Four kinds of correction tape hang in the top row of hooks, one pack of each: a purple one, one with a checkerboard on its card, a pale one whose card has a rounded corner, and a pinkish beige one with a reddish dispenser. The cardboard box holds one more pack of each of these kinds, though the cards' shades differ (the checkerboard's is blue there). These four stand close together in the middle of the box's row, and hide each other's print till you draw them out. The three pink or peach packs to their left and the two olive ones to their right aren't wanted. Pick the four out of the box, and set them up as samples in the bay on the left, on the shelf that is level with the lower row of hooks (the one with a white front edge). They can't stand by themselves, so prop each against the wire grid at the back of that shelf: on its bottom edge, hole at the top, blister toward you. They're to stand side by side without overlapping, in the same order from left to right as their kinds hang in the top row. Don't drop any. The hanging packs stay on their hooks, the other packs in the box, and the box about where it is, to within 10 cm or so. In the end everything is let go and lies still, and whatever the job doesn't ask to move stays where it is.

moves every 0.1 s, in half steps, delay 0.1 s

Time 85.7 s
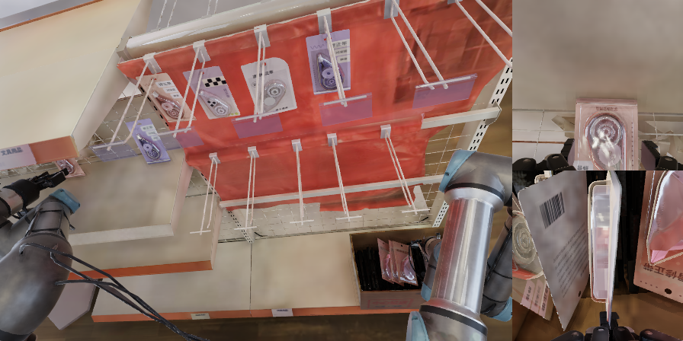C551 R589817373507586550401500514002 L291654400500550587400500500070

R517368490501502513498
R530356478492512517498
R541352467482520522498
R549360458475530527498
R553368449468536531498
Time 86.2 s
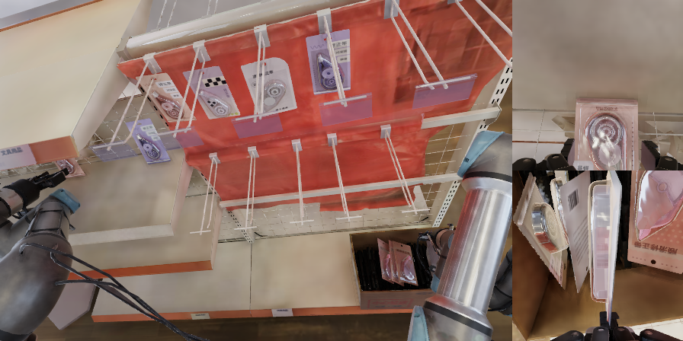C551 R593799372503588548402493518002 L291654400500550587400500500070

R551374442465540533498
R546376437463544534498
R537372431463546532498
R530370427461548532498
R519364420464550530498
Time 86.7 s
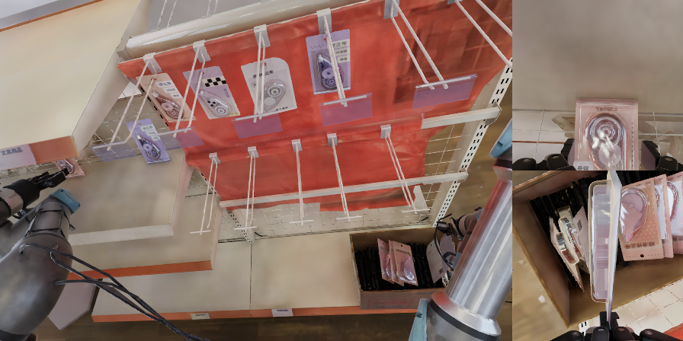C551 R600779364496595532410482540002 L291655400500550587400500500070

R508360414464552528498
R495356408465552527498
R486352404465554525498
R472350401468556521498
R463348397469556519498
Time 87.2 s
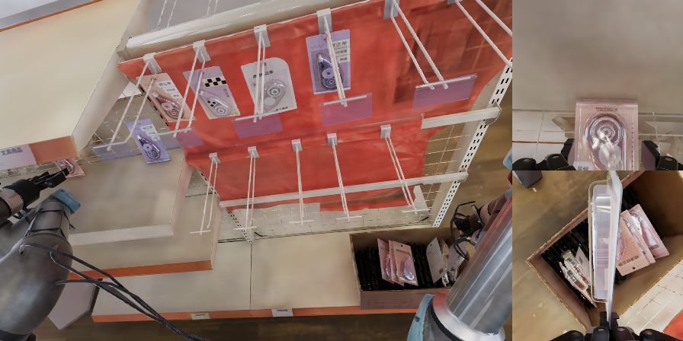C551 R601758351488598516427480566002 L291655400500550587400500500070

R466386420476544513498
R458386418476544513498
R452386417477544511498
R441376410477548511498
R432366406475552510498
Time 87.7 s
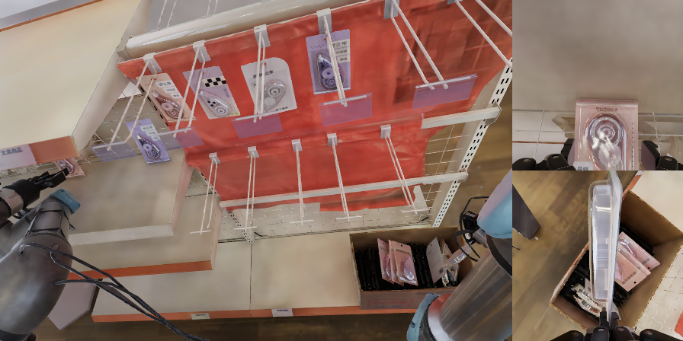C551 R596739338483598507448485584002 L291655400500550587400501500070

R421362401475556508498
R436396423480544506498
R432396422480544506498
R426394423481546504498
R417382418479550503498
